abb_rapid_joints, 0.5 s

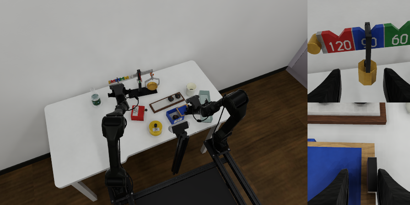R joints 13 87 -13 16 -22 -10, 277 -272 61, 66 3 -75, 4 -100 0, 25. L joints -22 123 -76 -30 -33 22, 563 115 157, 96 -14 -26, -14 -99 0, 39. Camera -316 243 1181, 53 -23 -81, -40 -92 0
T_ROB_R: MoveAbsJ [12.6,86.6,-13.3,16.1,-21.9,-10.0], vmax, fine, tool0;
T_ROB_R: g_MoveTo 25.1;
T_ROB_L: MoveAbsJ [-21.8,123.4,-76.2,-29.7,-32.7,22.1], vmax, fine, tool0;
T_ROB_L: g_MoveTo 39.0;

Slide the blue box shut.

T_ROB_R: MoveAbsJ [35.7,90.5,-18.4,54.8,-26.8,-28.3], vmax, fine, tool0;
T_ROB_R: g_MoveTo 24.0;
T_ROB_L: g_MoveTo 40.1;
